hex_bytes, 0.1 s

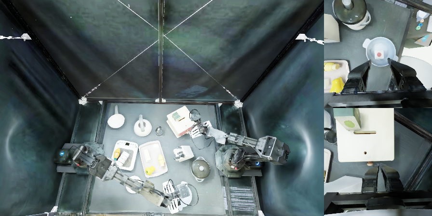R 222 1143 406, -26 86 43, 86 0 51, 0. L 95 1138 8, 47 88 9, 29 -6 -95, 50. Camera 1237, 1 90 44, 100 -1 0

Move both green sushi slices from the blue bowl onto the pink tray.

8377E87CD8057CB80AFFF7F98068258197FB8082D0
